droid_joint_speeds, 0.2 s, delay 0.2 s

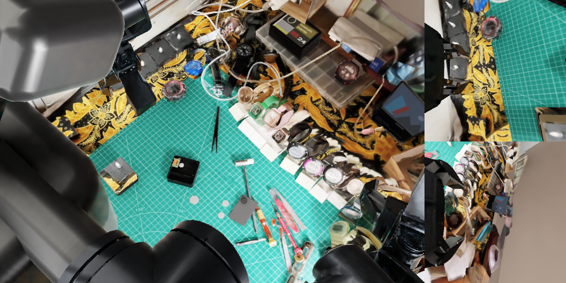R joints 11 -10 -15 -115 7 46 35, 462 -330 153, 79 22 -57, 26 -97 -2, 107. L joints 88 154 26 -106 46 42 -9, 336 283 30, 6 20 -98, -95 30 0, 52. Camera -15 -304 1011, 34 31 -89, 67 -75 0

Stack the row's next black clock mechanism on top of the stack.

[0.00, 0.00, 0.00, 0.00, 0.00, 0.00, 0.00, 0.00, -0.06, 0.01, 0.40, -0.47, 0.64, 0.59, 0.39, 0.90]
